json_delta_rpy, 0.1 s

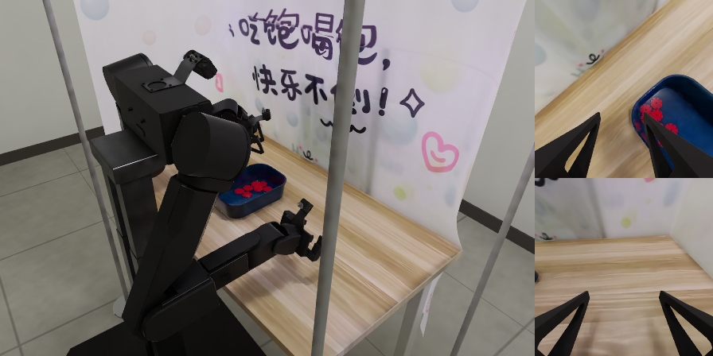R 290 -215 88, 92 3 -39, 3 -100 -2, 99. L 398 192 135, 55 -26 -80, -59 -79 -15, 61. Camera -340 -858 877, 49 67 -56, 81 -59 0

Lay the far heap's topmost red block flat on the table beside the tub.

{"right": {"grip": 1.00}, "left": {"position": {"x": -3.2, "y": -1.7, "z": -1.4}, "rotation": {"roll": 2.7, "pitch": 1.8, "yaw": -2.9}, "grip": 0.55}}
